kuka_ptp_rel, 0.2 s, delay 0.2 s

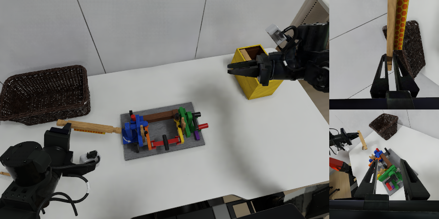R joints -5 100 -76 15 68 -7, 356 -209 270, 40 89 -23, 77 -46 -45, 37. L joints -20 78 -36 -15 11 104, 320 242 189, 91 -15 -38, -31 38 -87, 10. Camera 43 44 671, 49 -11 -86, -22 -98 0

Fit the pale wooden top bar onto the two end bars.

R: PTP_REL {A1 7.93, A2 3.21, A3 -0.70, A4 -5.64, A5 -4.58, A6 -1.91}
R: GRIP(35.9)
L: PTP_REL {A1 -5.00, A2 6.17, A3 4.09, A4 -17.51, A5 3.48, A6 1.74}
L: GRIP(0.0)
